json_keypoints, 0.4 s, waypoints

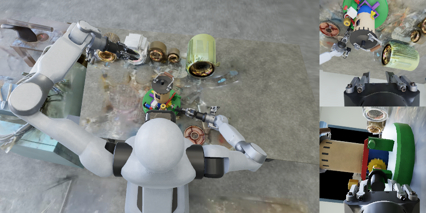R 442 -132 80, 31 95 -4, 12 -9 -99, 47. L 539 136 500, 21 -73 -65, 96 29 -2, 37. Camera -170 2 1291, 46 0 -89, 2 -100 1
{"right": {"points": [404.9, -246.1, 85.1, 438.4, -129.3, 112.9, 446.4, -135.1, 46.5]}, "left": {"points": [513.5, 223.8, 578.0, 566.1, 144.4, 499.5, 511.2, 127.6, 500.8]}}

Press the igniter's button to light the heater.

{"right": {"points": [401.5, -256.5, 86.6, 434.8, -139.7, 114.8, 443.1, -145.5, 48.0]}, "left": {"points": [513.5, 223.8, 577.9, 566.5, 144.5, 499.5, 510.7, 127.5, 500.7]}}
